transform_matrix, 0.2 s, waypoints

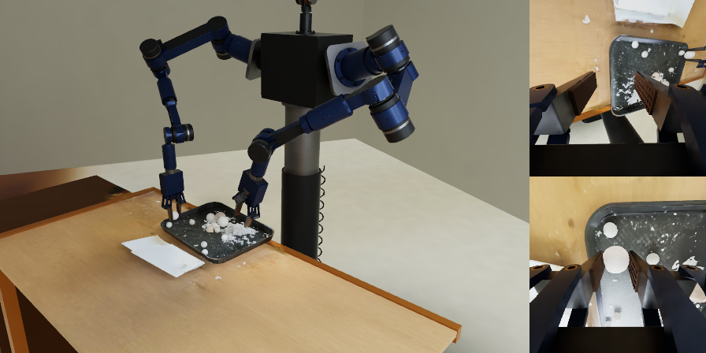R 393 -266 70, -1 1 -100, -100 -1 1, 29. L 357 117 182, 1 -39 -92, 2 -92 39, 49. Base. Camera 1229 1228 846, -62 -71 -34, -75 66 0
right matrix: 0.005 -1.000 -0.015 0.393 -1.000 -0.005 0.014 -0.266 -0.014 0.015 -1.000 0.070; gripper: 0.029
left matrix: 1.000 0.019 0.005 0.357 0.019 -0.919 -0.393 0.117 -0.003 0.393 -0.919 0.182; gripper: 0.049
base: 0.000 0.000 0.000

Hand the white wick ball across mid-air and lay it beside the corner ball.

right matrix: 0.000 -1.000 -0.005 0.397 -1.000 0.000 0.003 -0.268 -0.003 0.005 -1.000 0.071; gripper: 0.022
left matrix: 1.000 0.018 0.004 0.357 0.018 -0.919 -0.394 0.117 -0.004 0.394 -0.919 0.182; gripper: 0.050
base: 0.000 0.000 -0.001
